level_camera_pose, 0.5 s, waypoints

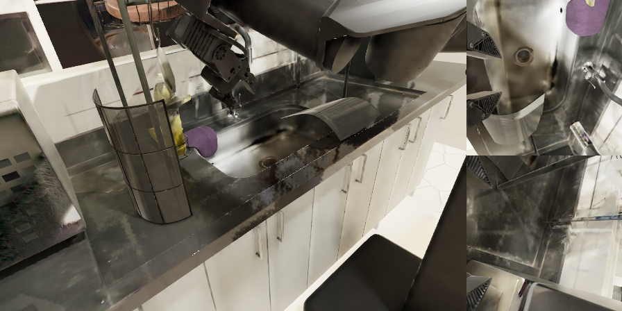R 669 184 1174, -68 60 42, 51 -1 86, 103. L 2 233 650, 25 68 69, 73 -60 33, 44. Camera 462, -5 53 85, 99 10 0
R667546544432560542551499586103 L501558413525568569573440533044

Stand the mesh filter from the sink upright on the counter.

L529581442521546587529413539045
